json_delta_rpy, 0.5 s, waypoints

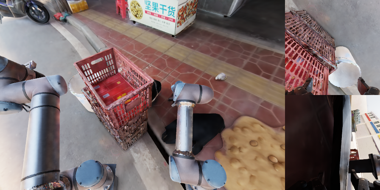R 492 -336 65, -92 -22 -32, -35 11 93, 56. L 374 513 609, 49 -3 -87, 4 100 -1, 87. Camera -112 32 1137, 63 2 -78, 1 -100 -2

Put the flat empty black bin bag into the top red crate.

{"right": {"position": {"x": -8.5, "y": -2.9, "z": -1.3}, "rotation": {"roll": 0.0, "pitch": -0.2, "yaw": 0.0}, "grip": 0.03}}
